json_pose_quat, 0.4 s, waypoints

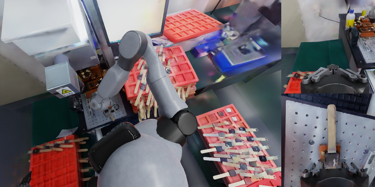R 429 -14 261, 31 1 -95, 12 99 5, 37. L 295 449 460, 73 -32 -60, -39 -92 1, 0. Camera 25 -31 1166, 31 -25 -92, -65 -76 -1
{"right": {"position": [0.429, -0.014, 0.261], "rotation": [0.157, 0.063, 0.985, 0.016], "gripper": 0.037}, "left": {"position": [0.295, 0.449, 0.460], "rotation": [0.094, 0.878, -0.175, 0.435], "gripper": 0.000}}

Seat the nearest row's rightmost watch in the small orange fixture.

{"right": {"position": [0.430, -0.014, 0.259], "rotation": [0.158, 0.065, 0.985, 0.015], "gripper": 0.051}, "left": {"position": [0.296, 0.449, 0.460]}}
